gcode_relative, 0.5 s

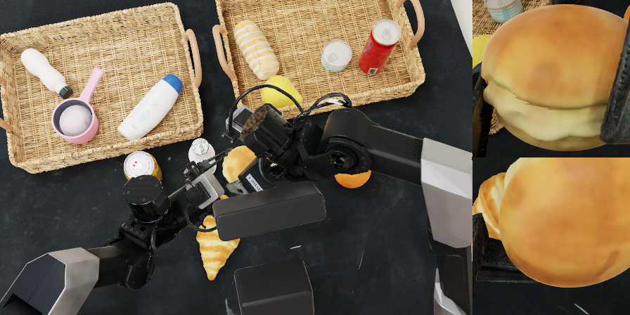R 319 -23 192, 26 41 -87, 56 -80 -20, 88. L 326 -7 179, 40 -90 -15, -91 -37 -18, 67. Camera 72 59 1142, 28 -7 -96, -23 -97 0

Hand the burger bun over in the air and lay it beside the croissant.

T1 G91 G1 X-5.0 Y-53.0 Z-8.6 A-1.9 B-2.3 C0.8 S93.8
T2 G91 G1 X-19.4 Y48.8 Z-28.2 A0.6 B3.1 C-3.0 S27.5
